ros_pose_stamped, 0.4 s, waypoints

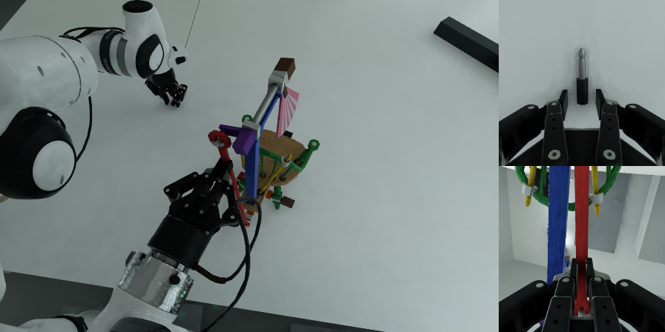R 333 74 355, 96 -29 -5, 28 95 -12, 11. L 719 353 14, 0 0 -100, -13 -99 0, 39. Camera 140 8 756, 45 5 -89, 14 -99 1
right_pose: {position: {x: 0.3329, y: 0.0739, z: 0.3545}, orientation: {x: 0.062, y: 0.721, z: -0.141, w: 0.675}}
right_gripper: {position: 0.0114}
left_pose: {position: {x: 0.7188, y: 0.3528, z: 0.0143}, orientation: {x: 0.998, y: -0.067, z: 0.001, w: 0.001}}
left_gripper: {position: 0.0386}

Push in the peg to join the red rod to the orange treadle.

right_pose: {position: {x: 0.3331, y: 0.0737, z: 0.3544}, orientation: {x: 0.062, y: 0.721, z: -0.141, w: 0.675}}
right_gripper: {position: 0.0001}
left_pose: {position: {x: 0.7183, y: 0.3529, z: 0.0148}, orientation: {x: 0.998, y: -0.068, z: -0.001, w: 0.000}}
left_gripper: {position: 0.0002}
